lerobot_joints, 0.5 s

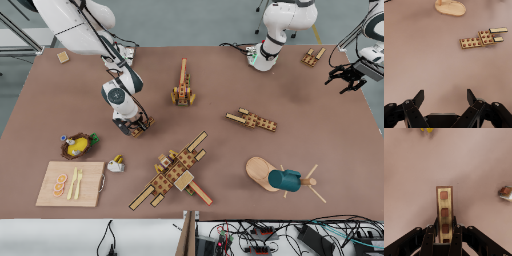R joints 12 23 13 -127 -12 150 79, 496 -289 48, 2 -1 -100, -70 -71 -1, 32. L joints -11 -25 58 -148 -5 132 79, 345 770 210, 26 -34 -90, -55 -82 15, 89. Camera 827 28 939, -34 -2 -94, 0 100 -2
{"right_j1.pos": 11.7, "right_j2.pos": 23.3, "right_j3.pos": 13.4, "right_j4.pos": -127.1, "right_j5.pos": -11.8, "right_j6.pos": 150.3, "right_j7.pos": 78.9, "right_grip.pos": 36, "left_j1.pos": -11.3, "left_j2.pos": -25.3, "left_j3.pos": 57.6, "left_j4.pos": -147.7, "left_j5.pos": -5.5, "left_j6.pos": 131.7, "left_j7.pos": 79.1, "left_grip.pos": 100}

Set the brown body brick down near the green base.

{"right_j1.pos": 11.7, "right_j2.pos": 23.3, "right_j3.pos": 13.4, "right_j4.pos": -127.1, "right_j5.pos": -11.8, "right_j6.pos": 150.3, "right_j7.pos": 78.9, "right_grip.pos": 0, "left_j1.pos": 1.1, "left_j2.pos": -33.0, "left_j3.pos": 54.5, "left_j4.pos": -153.6, "left_j5.pos": 5.1, "left_j6.pos": 133.6, "left_j7.pos": 81.8, "left_grip.pos": 100}
